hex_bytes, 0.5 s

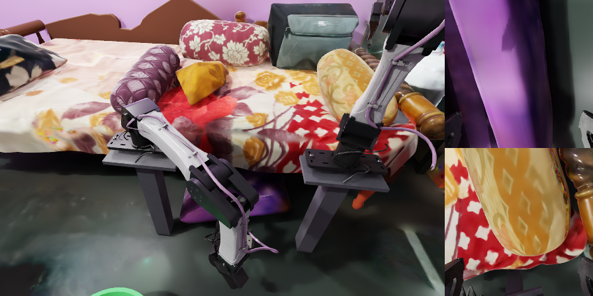R 458 157 661, 15 92 37, 92 1 -39, 88. L 35 740 446, 18 48 86, -8 88 -48, 90. Camera 875, 1 65 76, 100 -2 0

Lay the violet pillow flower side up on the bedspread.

80A7EB8038157E97F800080E8047FD7F37FD7F0000
